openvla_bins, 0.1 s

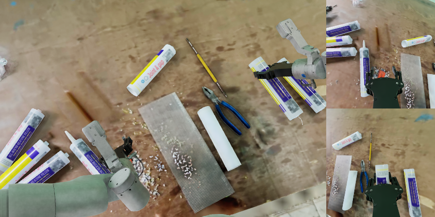R 321 -120 1034, -44 -7 90, 82 -44 37, 45. L -143 118 962, -28 -25 93, 80 -60 8, 70. Camera 1048, 0 -36 -93

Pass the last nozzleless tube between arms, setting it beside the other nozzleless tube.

137 135 144 125 137 124 124 113 141 131 117 121 123 255
